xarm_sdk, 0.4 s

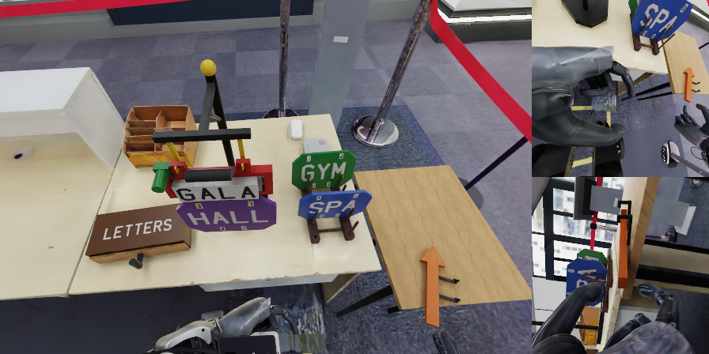R 227 -388 14, 100 7 -7, -6 -18 -98, 40, tips 72 92 130, 61 142 130, 38 110 68, 21 117 74, -1 120 70. L 225 -60 103, -48 -76 -43, -88 44 21, 49, tips 55 -87 138, 44 -153 138, 17 -115 74, -1 -124 83, -22 -128 77. Camera 227 -36 638, 58 0 -82, -4 -100 -3
right.set_servo_cartesian([226.9, -388.0, 14.2, -94.0, -9.8, -85.2])
right.set_gripper_position(329)
right.move_thumb(72.1, 92.0, 129.8)
right.move_index(60.6, 142.2, 130.4)
right.move_middle(37.6, 110.2, 68.0)
right.move_ring(20.6, 116.6, 74.0)
right.move_little(-0.9, 119.9, 69.7)
left.set_servo_cartesian([225.1, -60.1, 103.5, 154.0, -61.5, -93.2])
left.set_gripper_position(397)
left.move_thumb(54.6, -86.7, 137.8)
left.move_index(44.0, -152.6, 138.2)
left.move_middle(16.9, -115.4, 74.3)
left.move_ring(-0.8, -124.4, 83.5)
left.move_little(-22.3, -127.9, 77.2)

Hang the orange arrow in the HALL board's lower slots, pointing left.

right.set_servo_cartesian([233.9, -390.2, 10.9, -94.2, -9.1, -86.0])
right.set_gripper_position(362)
right.move_thumb(72.1, 92.7, 129.5)
left.set_servo_cartesian([225.1, -60.1, 103.5, 154.0, -61.6, -93.2])
left.set_gripper_position(426)
left.move_thumb(54.6, -87.5, 137.7)
left.move_index(43.9, -152.2, 138.2)
left.move_ring(-0.8, -124.4, 83.4)
